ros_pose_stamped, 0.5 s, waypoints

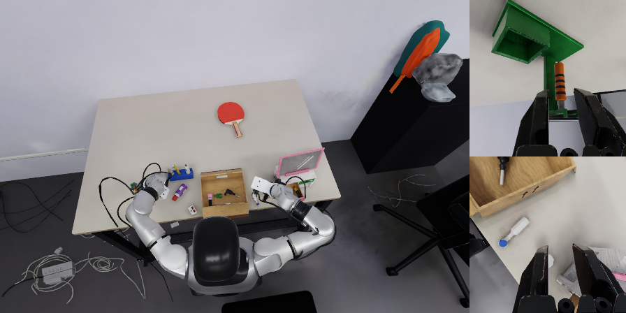R 305 -180 110, 55 26 -80, 81 -41 42, 23. L 344 346 74, 20 62 -76, -95 31 1, 23. Camera -134 -40 1051, 54 -2 -84, -5 -100 -1
right_pose: {position: {x: 0.3054, y: -0.1797, z: 0.1101}, orientation: {x: 0.780, y: 0.538, z: 0.314, w: 0.051}}
right_gripper: {position: 0.0231}
left_pose: {position: {x: 0.3441, y: 0.3464, z: 0.0740}, orientation: {x: -0.549, y: 0.761, z: 0.205, w: 0.279}}
left_gripper: {position: 0.0232}

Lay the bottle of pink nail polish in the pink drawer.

right_pose: {position: {x: 0.2978, y: -0.0695, z: 0.1052}, orientation: {x: 0.585, y: 0.751, z: 0.284, w: 0.115}}
right_gripper: {position: 0.0224}
left_pose: {position: {x: 0.3442, y: 0.3463, z: 0.0740}, orientation: {x: -0.549, y: 0.761, z: 0.205, w: 0.279}}
left_gripper: {position: 0.0242}
